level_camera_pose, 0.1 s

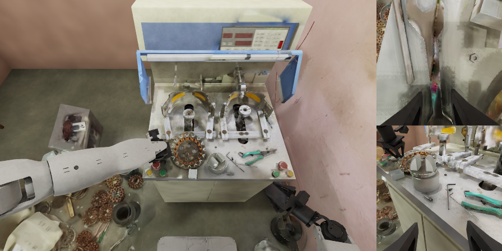R 324 739 169, -69 19 70, 71 -2 70, 53. L -130 815 347, -9 95 30, 95 0 31, 31. Base. Head 0 58. Camera 831, 0 85 53, 100 0 0
R581685292431519570571498570053 L468704337491595530595500531031 B500500500 E500500

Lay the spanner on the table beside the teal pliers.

R581685292431519570571498570054 L468703337491595530595500531000
